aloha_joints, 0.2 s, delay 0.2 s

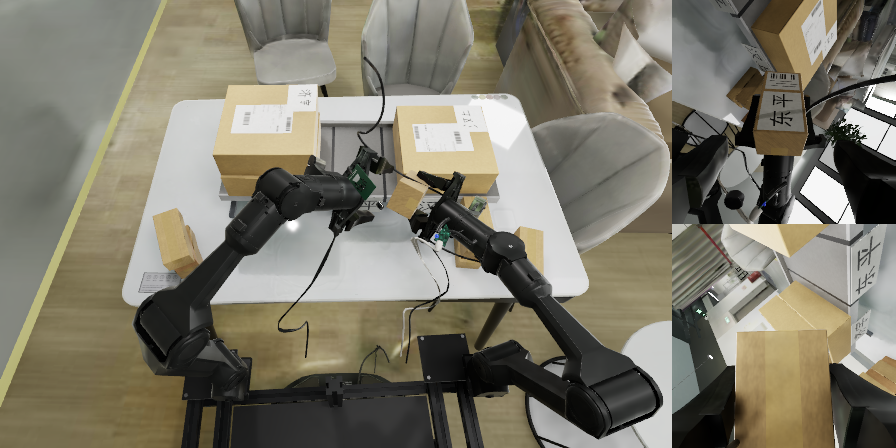R joints 18 60 -42 92 17 31, 312 -123 304, 79 56 -24, -50 38 -78, 60. L joints -44 82 -97 -16 56 -86, 255 -29 387, 39 -70 -59, 51 -37 78, 83. Camera -136 49 954, 50 0 -87, -1 -100 -1
[-0.776, 1.426, -1.688, -0.283, 0.983, -1.499, 0.99, 0.312, 1.052, -0.730, 1.614, 0.299, 0.543, 0.72]

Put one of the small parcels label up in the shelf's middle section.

[-0.738, 1.527, -1.674, -0.482, 0.901, -1.309, 0.99, 0.312, 1.052, -0.731, 1.614, 0.299, 0.543, 0.58]
